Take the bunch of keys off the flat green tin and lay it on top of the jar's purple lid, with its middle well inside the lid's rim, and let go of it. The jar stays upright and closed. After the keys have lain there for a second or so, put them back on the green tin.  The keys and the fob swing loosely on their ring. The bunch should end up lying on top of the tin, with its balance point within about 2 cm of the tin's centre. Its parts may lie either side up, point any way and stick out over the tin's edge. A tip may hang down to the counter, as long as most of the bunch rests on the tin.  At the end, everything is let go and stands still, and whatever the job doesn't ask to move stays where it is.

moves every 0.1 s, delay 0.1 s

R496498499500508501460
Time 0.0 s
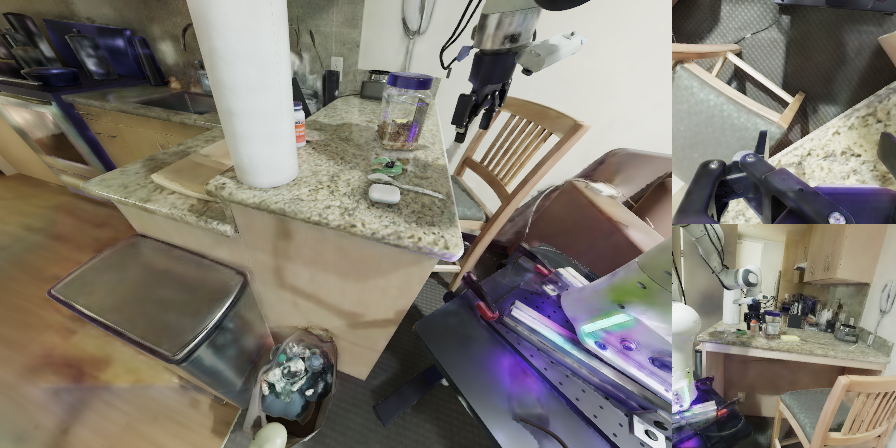C542 R584543381520598507418521446087e638434287

R491496498501515502460
R483493496501522504460
R476490494501525504461
R469487492500527504471
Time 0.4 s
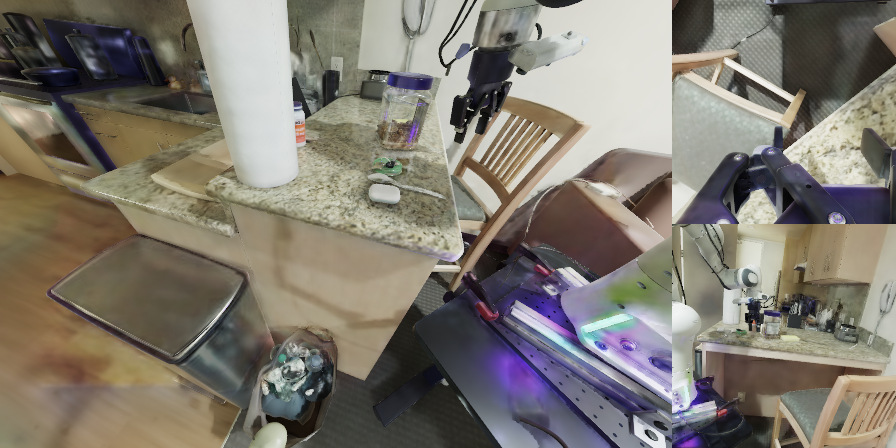C542 R582543381518598506411519458061e637434287

R465484490500528504481
R460484490500528504490
R458484489500528504500
R456486489499528504500
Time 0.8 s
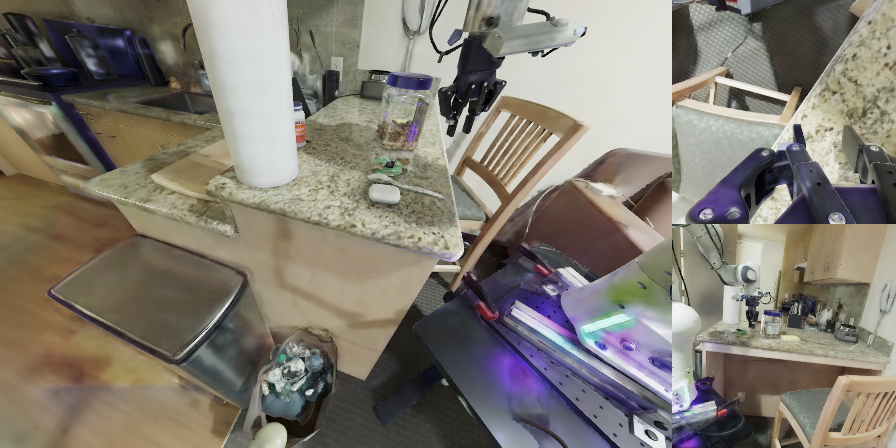C542 R572539378515599504403515482036e636433288

R455489488499528504500
R454493489499528504500
R454496488499528503500
R453501488498528503500
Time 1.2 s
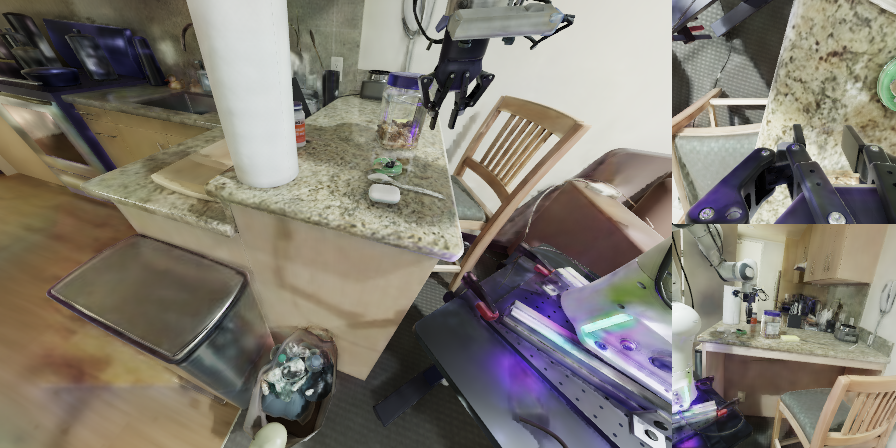C542 R559536375510599503401510509036e633433290

R453505488498528504500
R456509489498527504500
R460511492499525504500
R466511494499521504500
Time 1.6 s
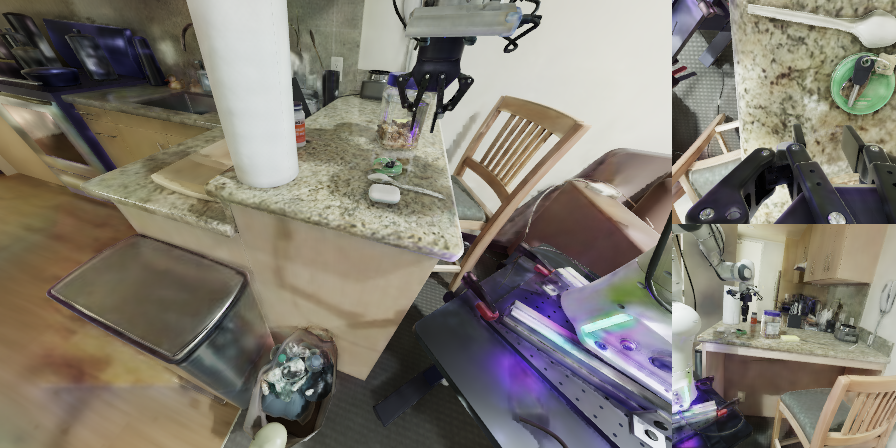C542 R548537371508600501406507534036e629434295

R471511495499519504500
R476510496500517504500
R479508496500516504500
R482507496500514503500
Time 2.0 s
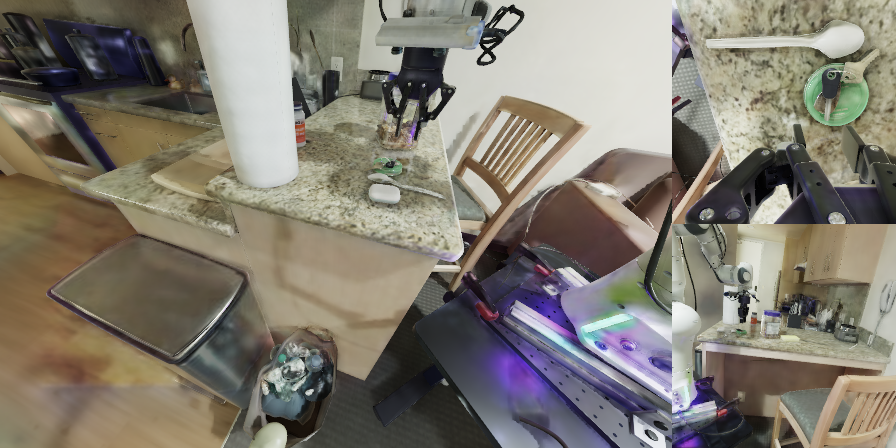C542 R541540370505600500413505548036e626434298

R486504497499511503500
R487504497499511503500
R486504497499513503500
R485504497500515504500
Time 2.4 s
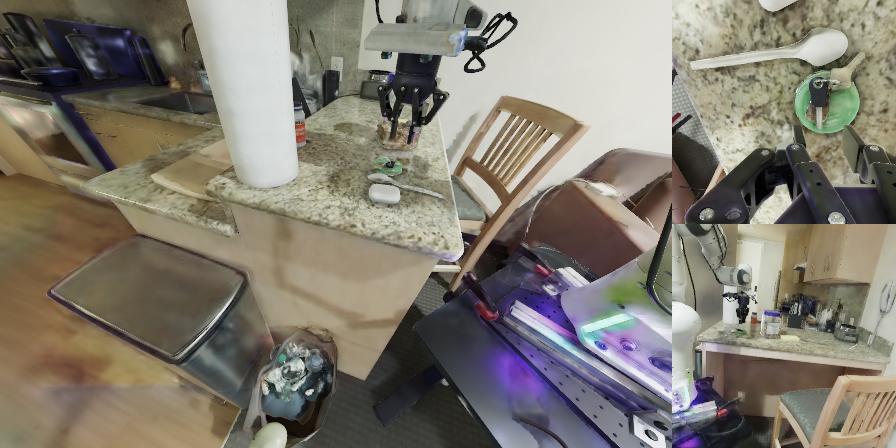C542 R538542370503600500419502559036e625434300

R486504496500514503500
R489503497499510503500
R492502497499506502500
R494501498499504502500
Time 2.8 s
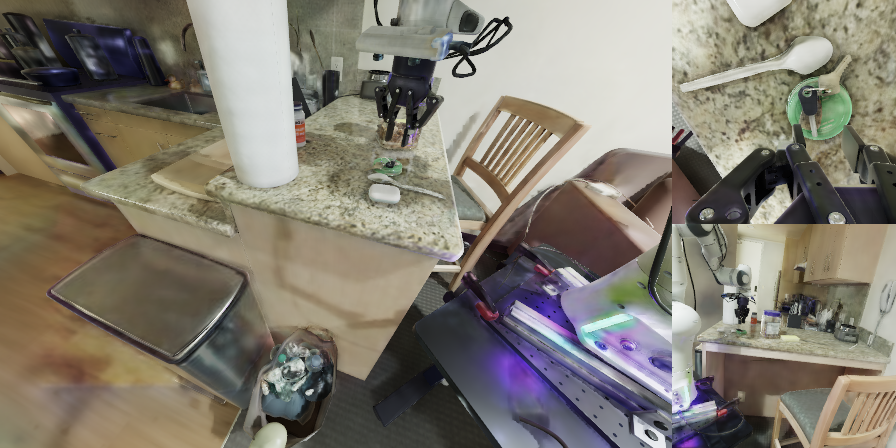C542 R536543369502600501426501567036e624434300

R494500498499503502500
R494500498499503502500
R495500498499502502500
R496500498
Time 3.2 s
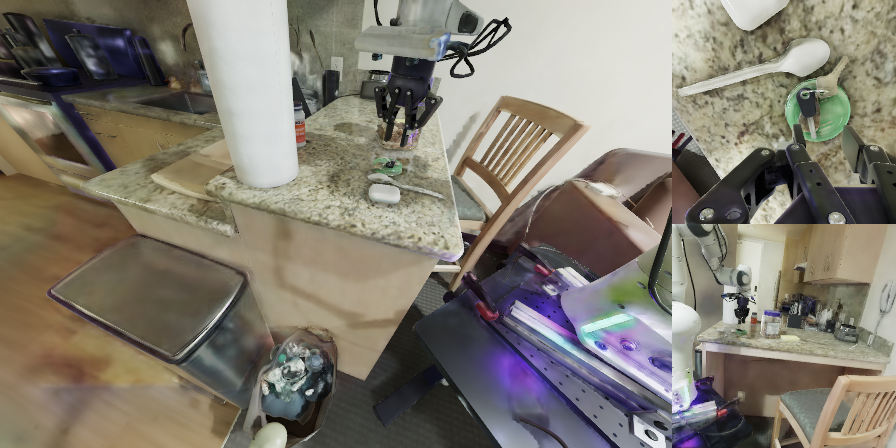C542 R535543369501600500427500569036e624434301

R497501499
hold
hold
hold
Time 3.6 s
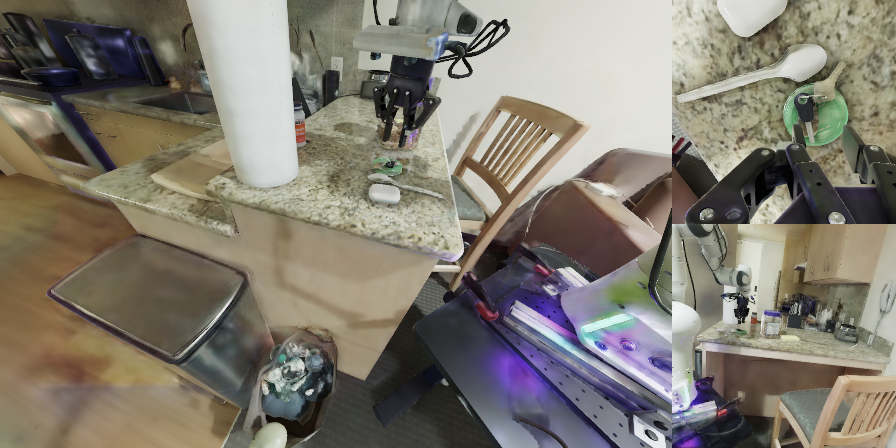C542 R534543369500600500428500569036e624434301

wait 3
R502502501
R503505501500501500500
R504507501
R505509501
R506511500500502499500
R506511500
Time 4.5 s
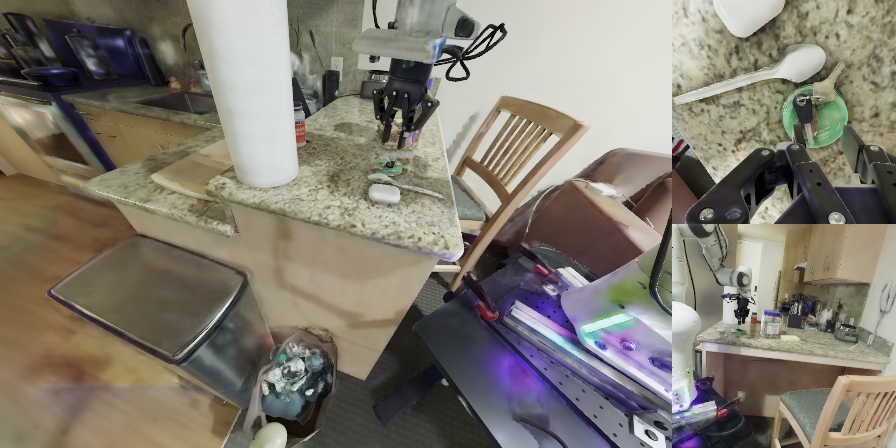C542 R534544369499600499428500570036e623434302

R507512499
R507512500501502500500
R507512500
R507512500
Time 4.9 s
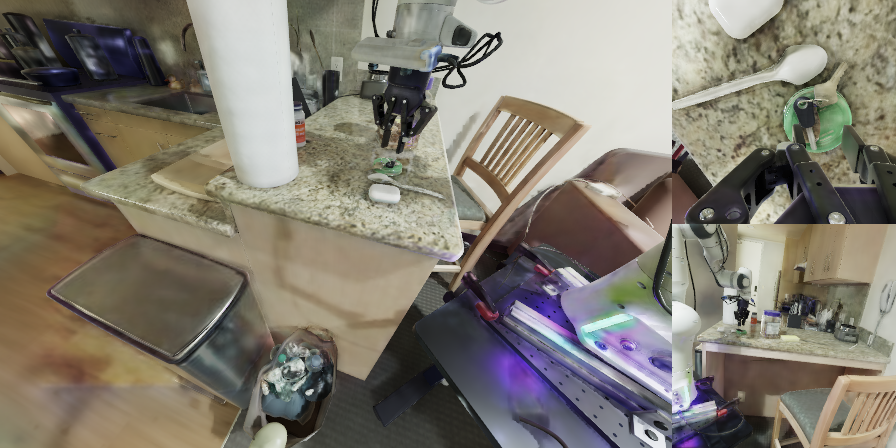C542 R534547369499600499430501571036e623435303

R507512500
R507512500
R507512500
R506512500
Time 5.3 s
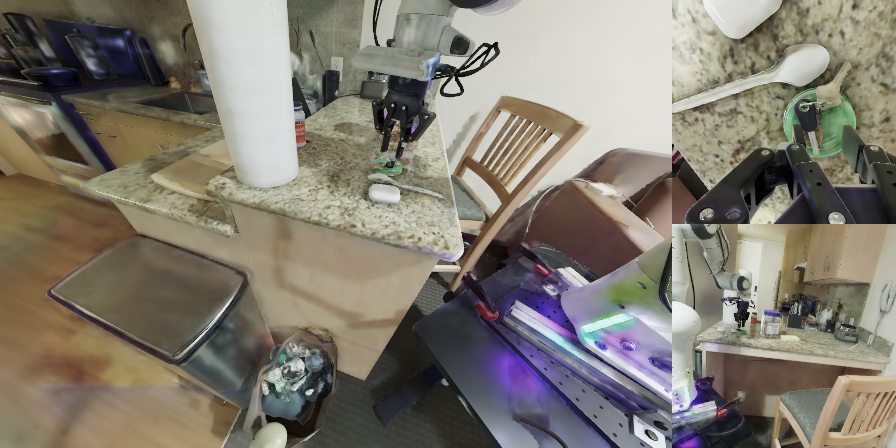C542 R534550369499600499430500572036e622435304

R506512500
R506512500
R506512500
R507512500
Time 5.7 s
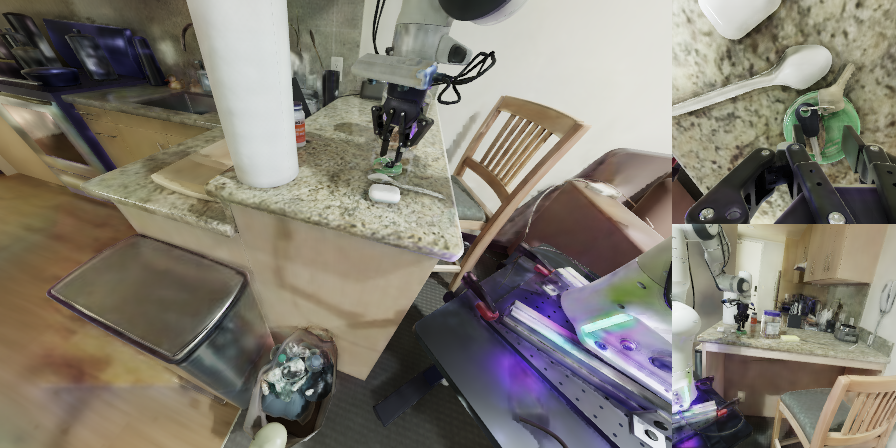C542 R534552369498600498431500572036e622435305

R507511501
R507509501502500498500
R507508501502500498500
R507508501503500498500
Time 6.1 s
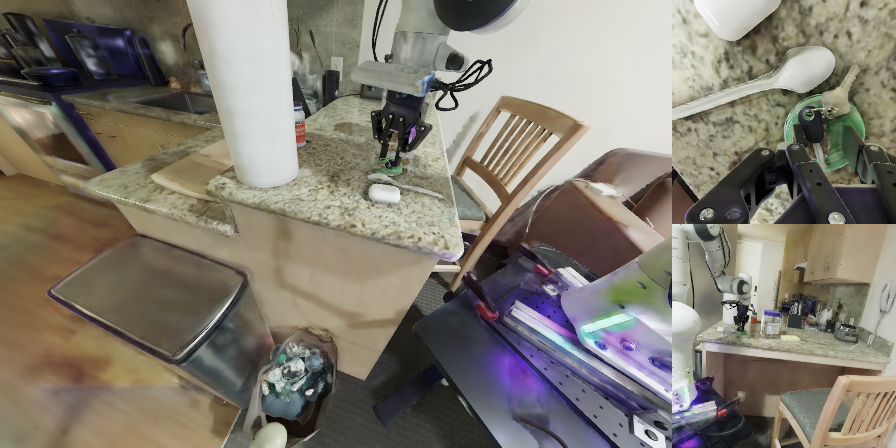C542 R534555369498600498431501572036e621435306

R507508502503499498500
R507508502503499498500
R507508502503499498500
R507510502503499498500
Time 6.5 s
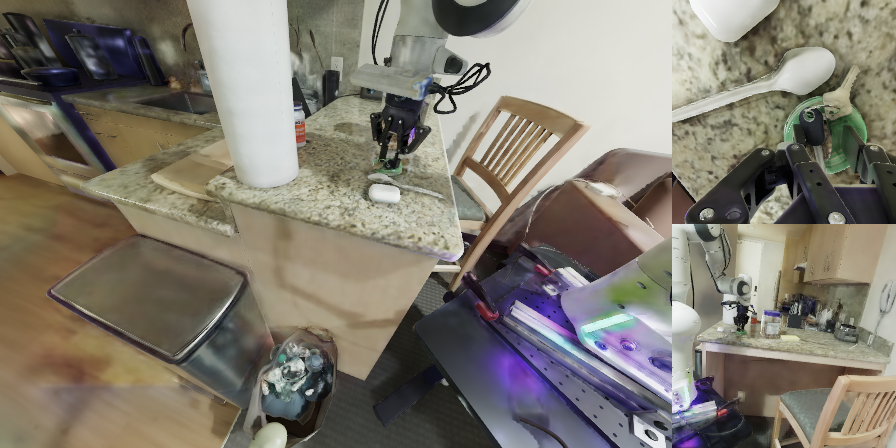C542 R534556369498600498431500573036e621435306

R508511501502499498500
R508512501502499498500
R500500500500500500500
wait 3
R500499500
hold
R500499500500500500464
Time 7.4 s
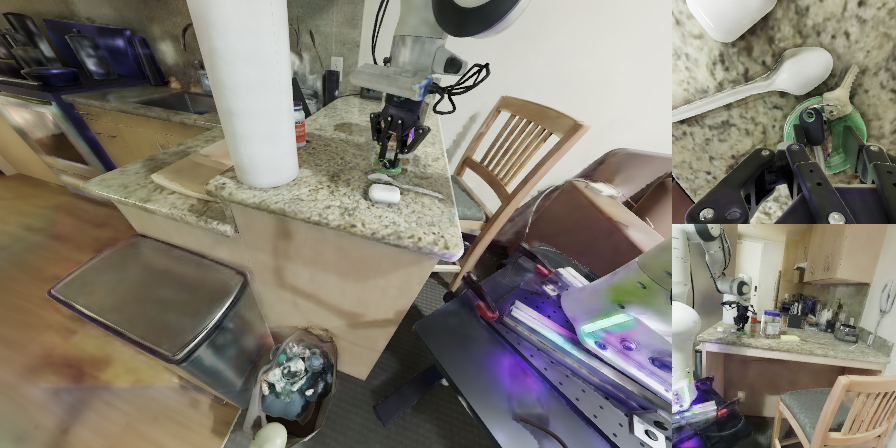C542 R534556369498600498431500573036e621435306

R500499500500500500464
R501499500500500500466
R501500499500500500476
R501500499500500500477
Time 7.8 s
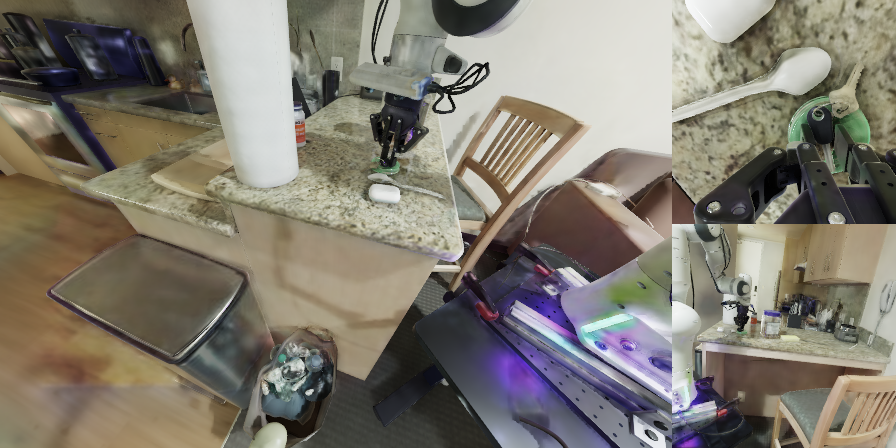C542 R534555369498600498432499573023e621435306

R501500499500500500477
R502500499500500500477
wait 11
R501494500
R501489500
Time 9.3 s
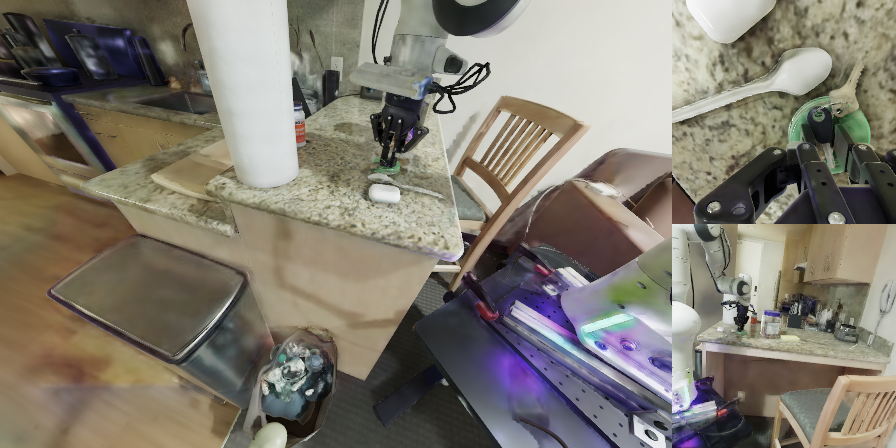C542 R534555369498600498432500573023e621435306

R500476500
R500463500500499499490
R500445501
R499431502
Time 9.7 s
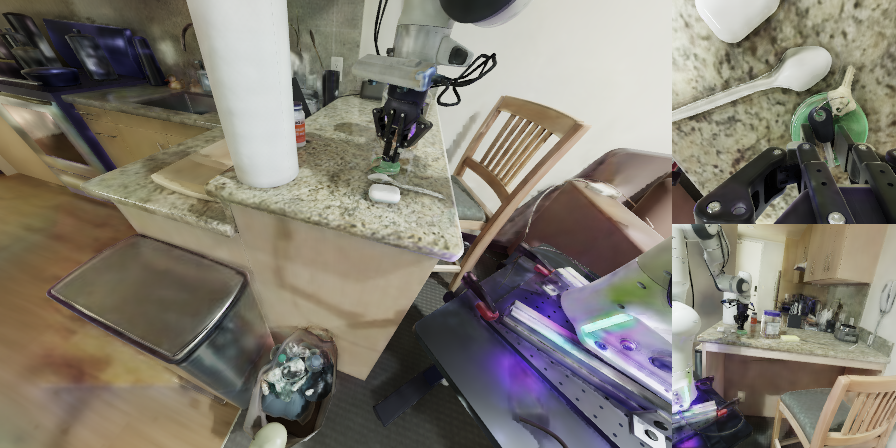C542 R534552369498600499432499574023e622435304

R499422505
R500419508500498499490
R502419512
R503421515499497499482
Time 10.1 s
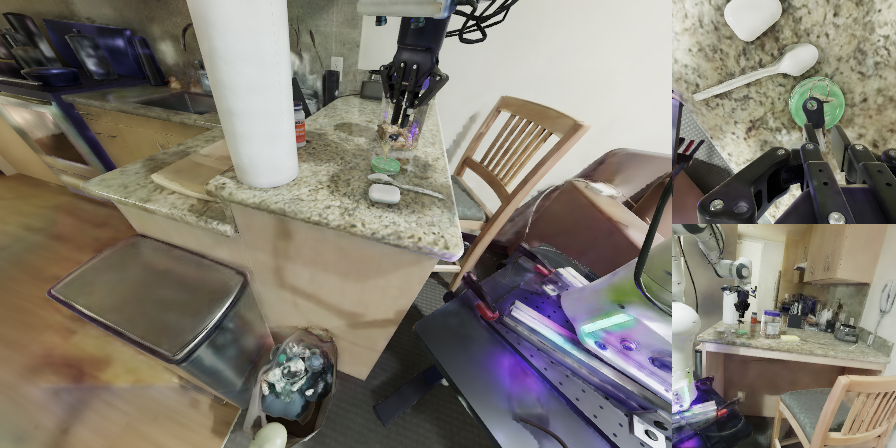C542 R535530369499600500432499574015e627434296

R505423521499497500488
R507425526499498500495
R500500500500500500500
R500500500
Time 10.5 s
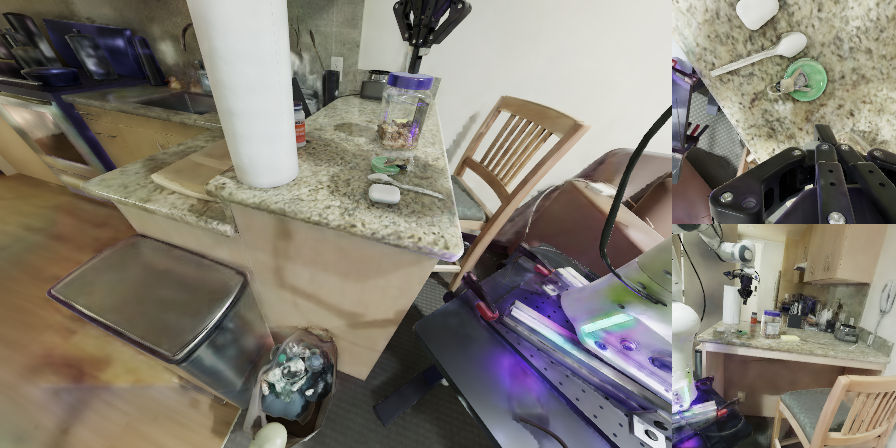C542 R537511372499600501432499573000e629434293

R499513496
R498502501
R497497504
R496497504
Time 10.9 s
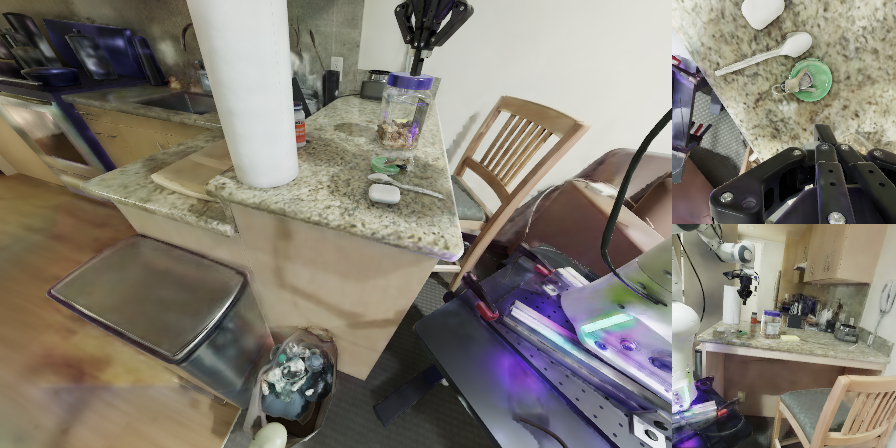C542 R538512371500600500431500573000e629434293

R496499504501492501540
R496500504501484501540
R496503504501477501540
R497506504501473501540
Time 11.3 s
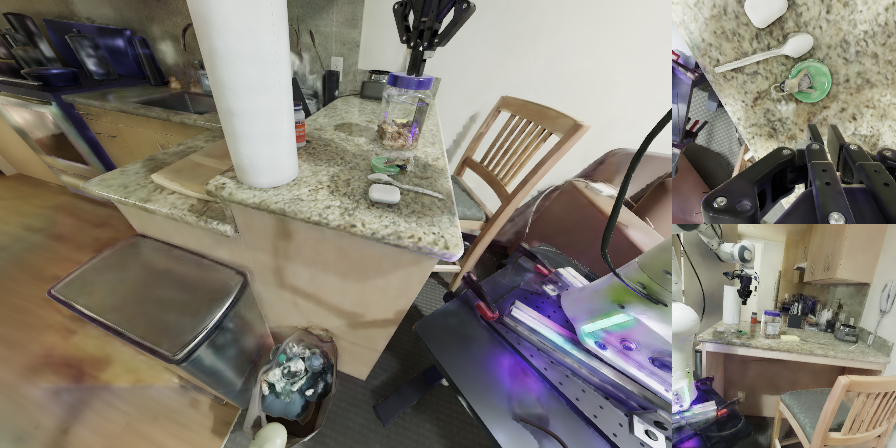C542 R537512371500600500426500567017e629434293

R498510504500471501533
R498512504500471501524
R497514504500470501515
R496516504500470501506
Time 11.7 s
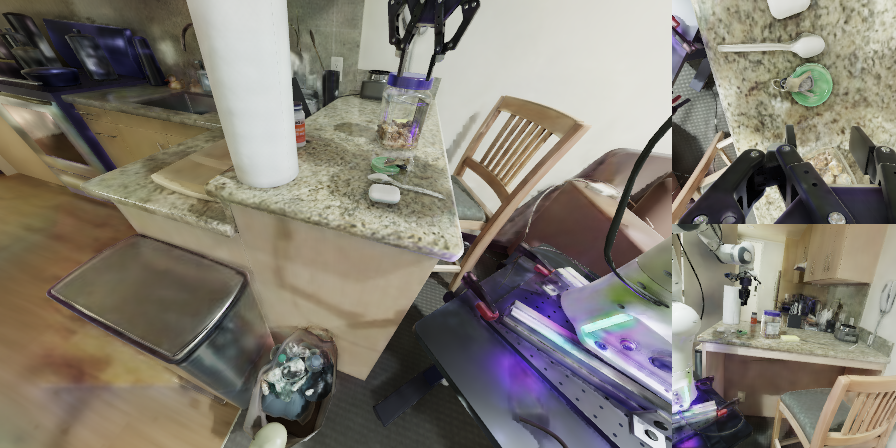C542 R537514371499600500411499545051e629433293

R495518503500470501500
R495520503500470501500
R495522503500470500500
R495523503500470500500
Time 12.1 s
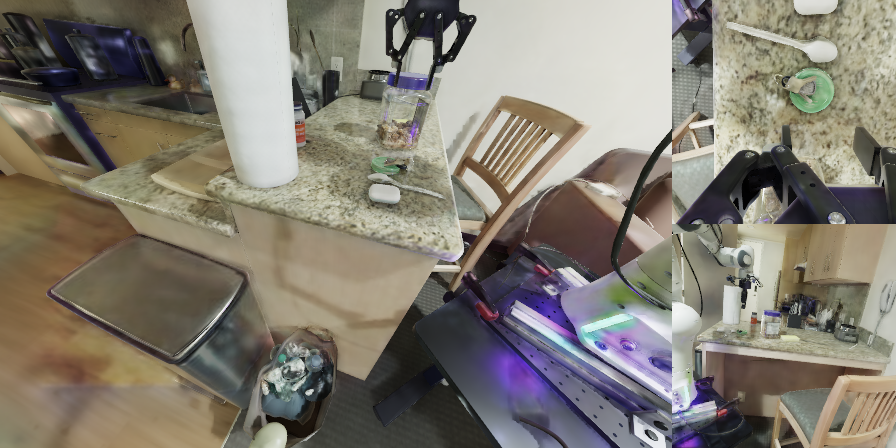C542 R537518370499600500402499518054e629433293

R495524504500470500500
R495524504500470500500
R495525504500470500500
R495525504500470500500
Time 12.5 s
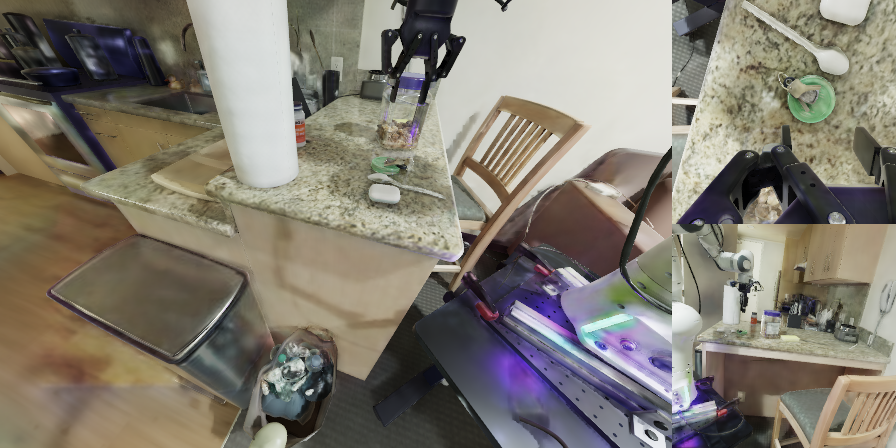C542 R536524369499600499400499490054e628434295

R495525504501470500500
R495525505501470500500
R495524505501470500500
R496523505501470500500
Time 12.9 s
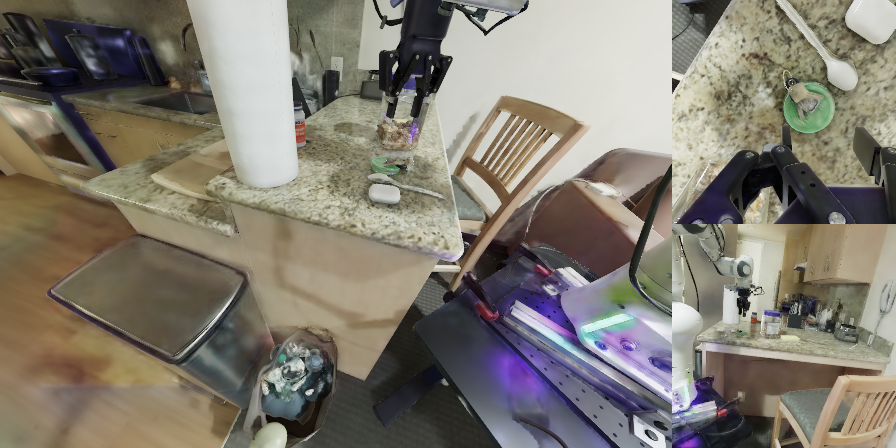C542 R536530369499600499406499466054e628434297

R496521505501469500500
R496520505501470500500
R496514506501477500500
R496513506502478500500
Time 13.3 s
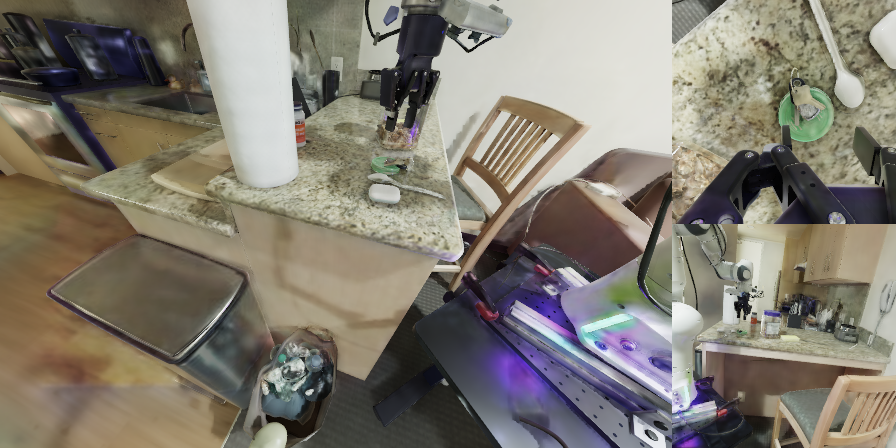C542 R535536368499600498421498439054e626434299

R496512506502478500500
R496511506502480500500
R497512506502478499500
R497512506502475499500
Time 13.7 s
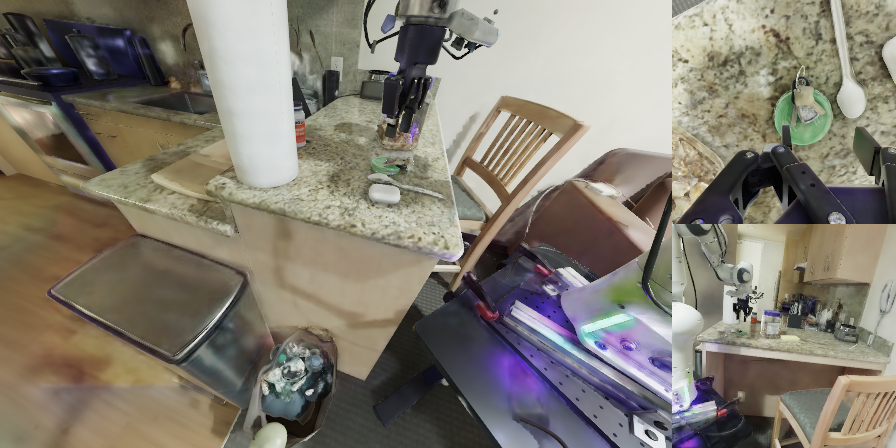C542 R535539368499600497433497425054e626434300

R497510507502480499500
R497510507502478499500
R497509508502476500500
R497508508502480500500
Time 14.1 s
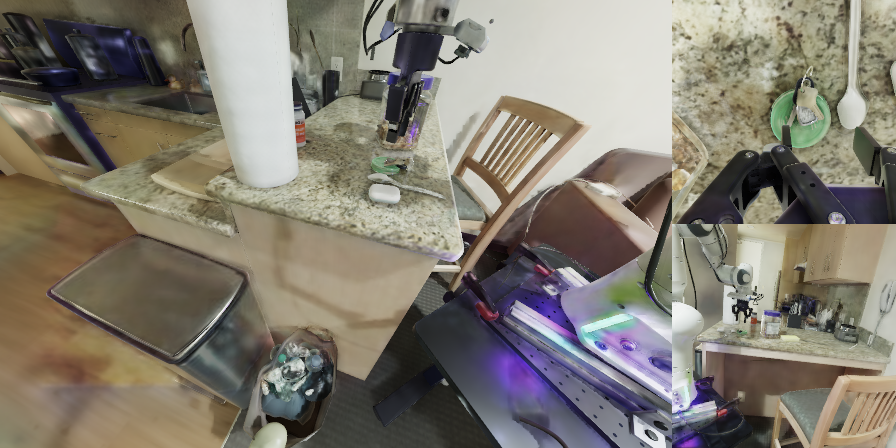C542 R535541368499600497449497414054e625434301

R497506508502487499500
R497505507502492499500
R497504507502495499500
R497503507502496499500
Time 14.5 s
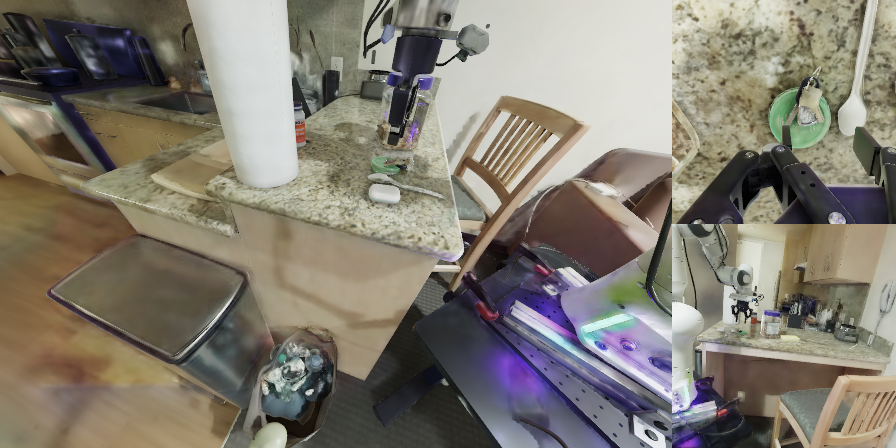C542 R535542368499600497459497409054e625434301

R497503508502496499500
R497503507502497500500
R497502505
R497500503
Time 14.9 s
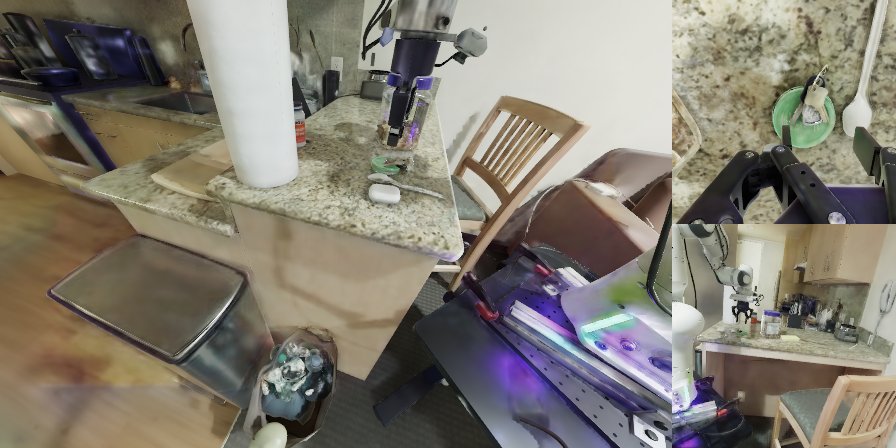C542 R535543369500600498462498408054e624434302

R498499502
R499498501
R499498501
hold
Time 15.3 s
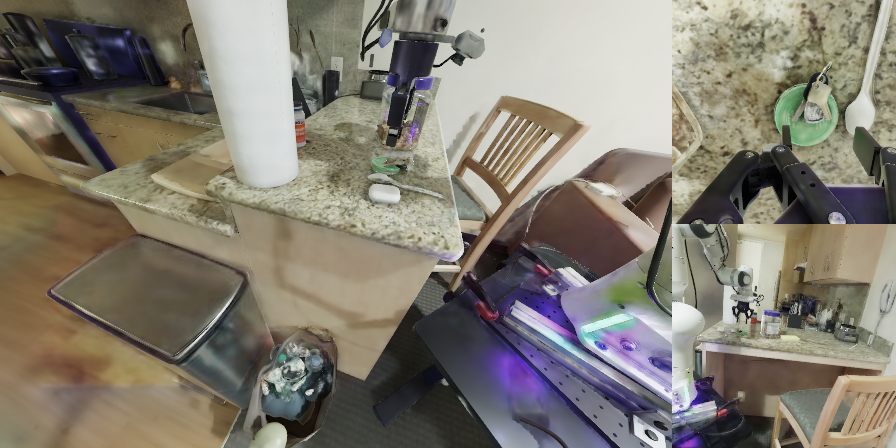C542 R534543370499600499462499407054e624434303

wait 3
R503506498501499499500
R505512497502498498500
R506519497503498498500
R506523496504498499500
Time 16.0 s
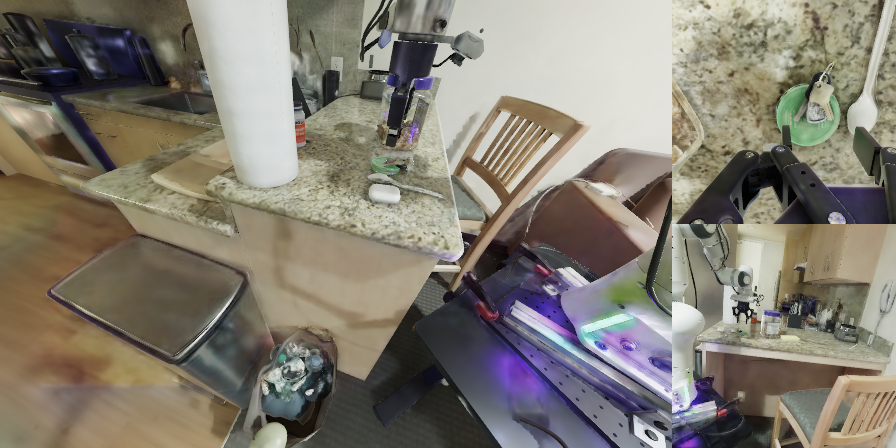C542 R534544370500600500464500407054e624434303

R506521496503498499500
R505519495504499499500
R504516496504499499500
R503514496504499500500
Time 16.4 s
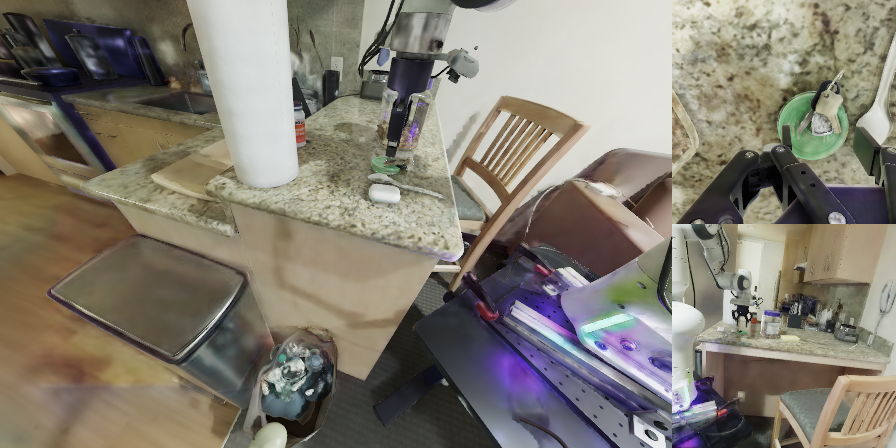C542 R535549370502600502466502406054e623435304

R503511495503500500500
R503511495
R503511495
R503510496
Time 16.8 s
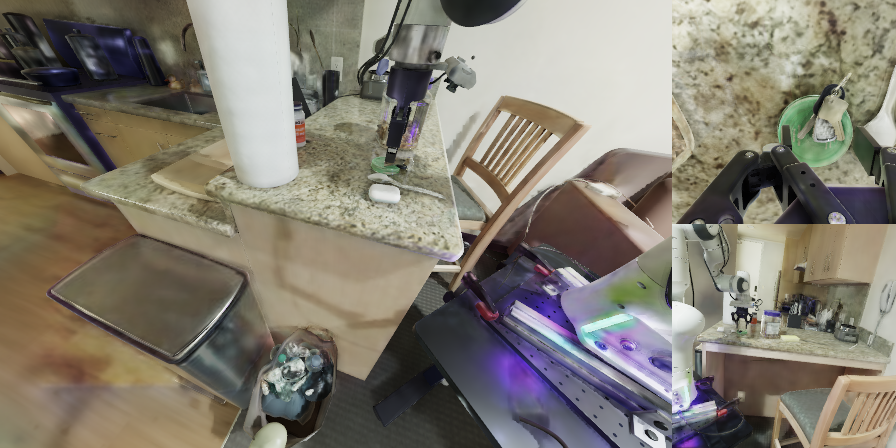C542 R535552370502600504469504405054e622435305

R502509496
R502508496501503500500
R502506496501503500500
R502504496502503500500
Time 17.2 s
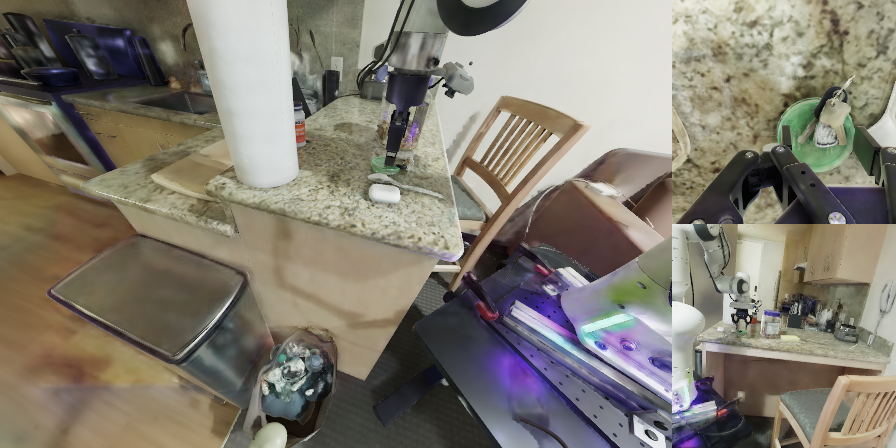C542 R535554370502600504469504405054e621435306

R502503496502503500500
R502502496502503500500
R502502495501503501500
R502502496
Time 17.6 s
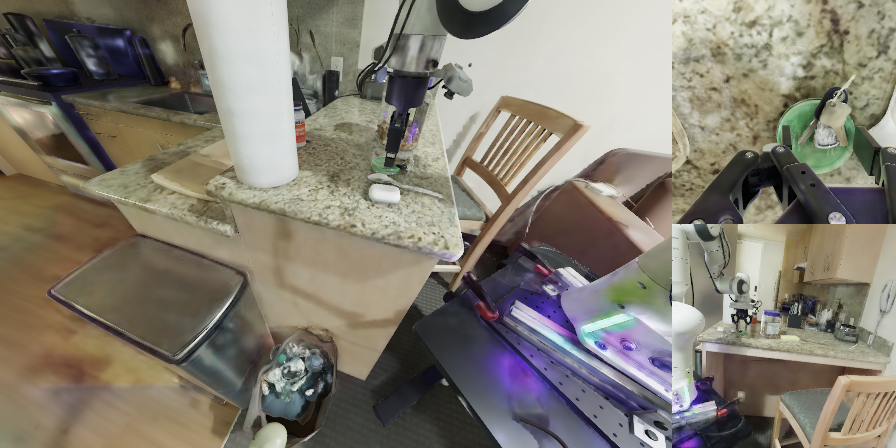C542 R535554370503600504469505405054e621435306

R503501497
R504499499
R503497500
R503496500
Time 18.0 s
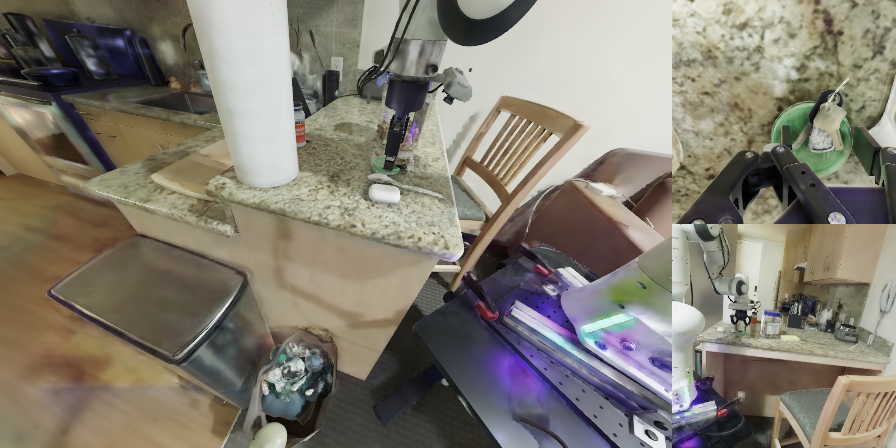C542 R535556369502600505467505406054e621435306

R502497500
R502498500
hold
hold
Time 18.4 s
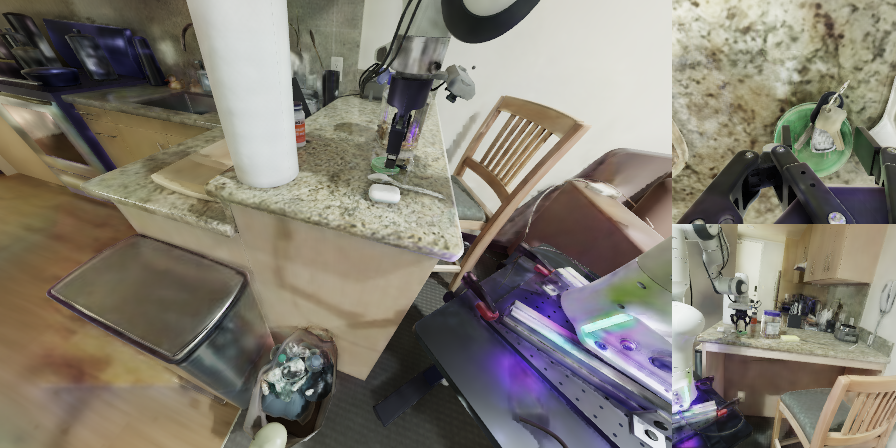C542 R536555369502600506467506406054e622435305

hold
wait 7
R498501499500500500494
R497502500500500500494
R497502500500500500483
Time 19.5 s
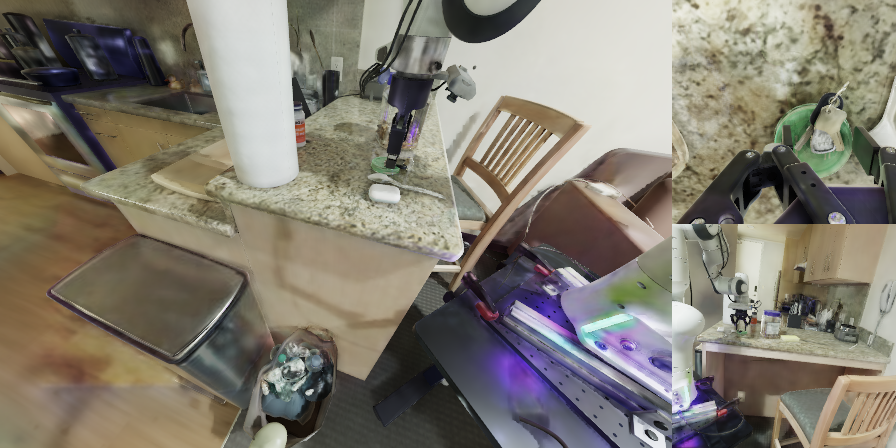C542 R536555369502600505467506406053e622435304

R497502500500500500488
R497502501500500500490
R497502501
R498501501
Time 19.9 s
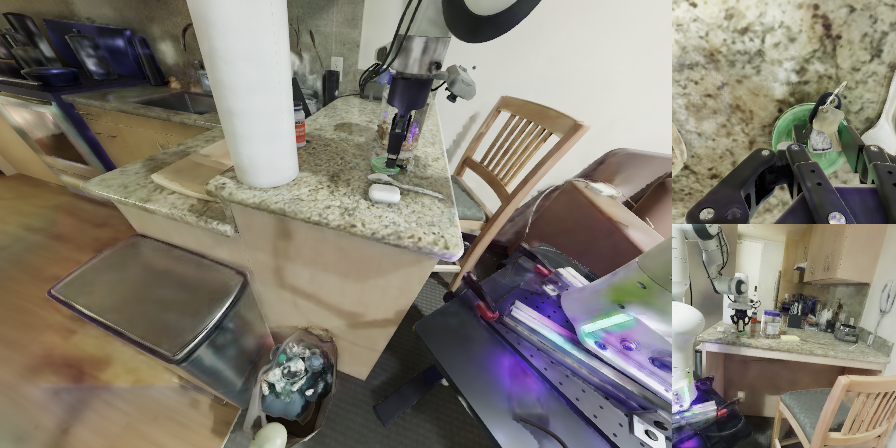C542 R536555369502600505467506406036e622435304

R498501502
R498501502
R498500502
R498500502
R498500501
R498500501500500499464
R499500501500500499464
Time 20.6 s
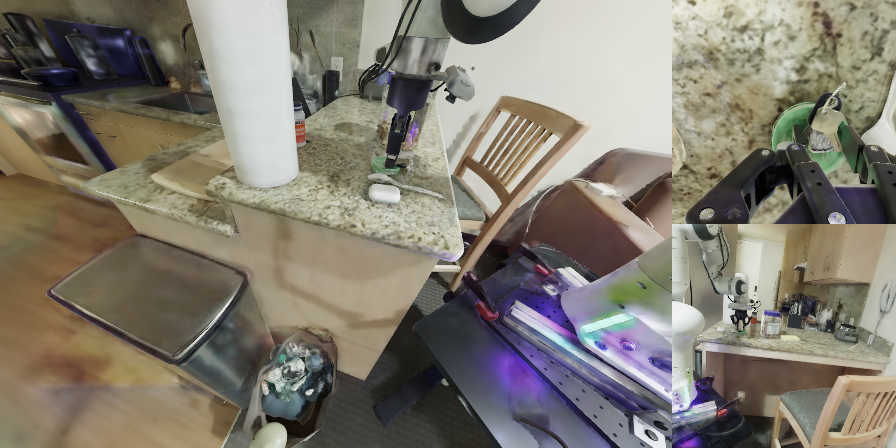C542 R536555369502600505467506406036e622435305

R500501501500500499467
R502502499500500499476
R502502499500500499477
R502502499500500499477
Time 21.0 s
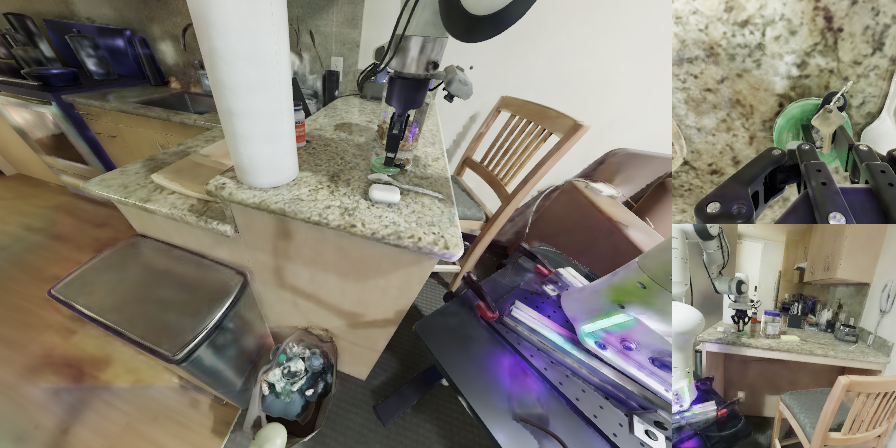C542 R535555369501600505467506406024e622435305

R502502499
R502501499
R502501499
R502501499
R502501499
R502501499
R502501499
R502501499
R502501499
R502501499
R502501499
R502501499
R502497499
R502492499
R502483499499500499490
R502475499
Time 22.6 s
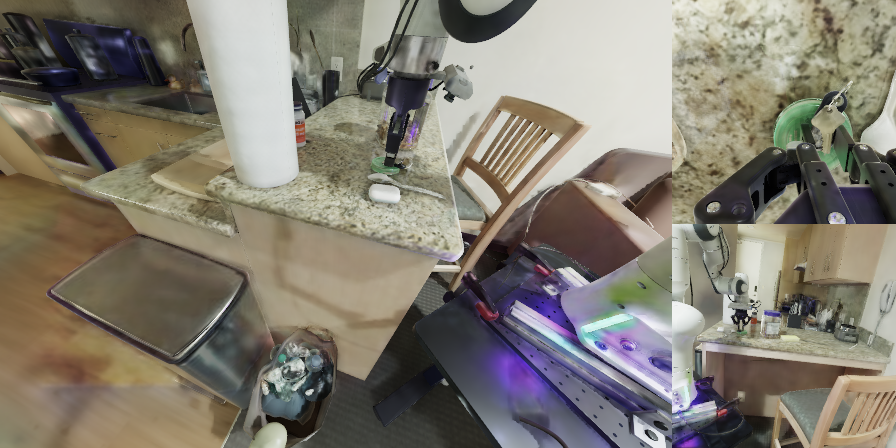C542 R535555369502600505467506406024e622435305

R500463500499500501490
R499453501
R499442501499500503490
R500434500498500503490
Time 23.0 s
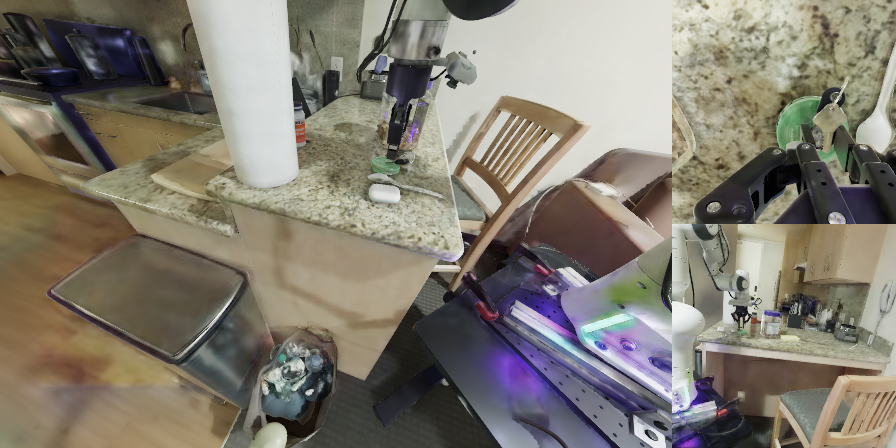C542 R535549369505600504467506406024e623435304

R501427500498499504490
R501423500498498504490
R501420502498497504490
R501419503497497504490
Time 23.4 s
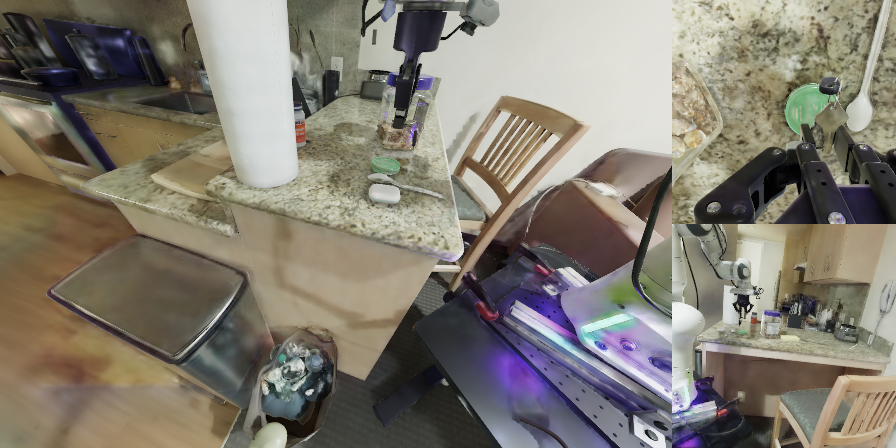C542 R536532371505600504465506407024e626434299

R502420506497497505490
R502421509497497505490
R504426517497497505490
R506429524497497505490
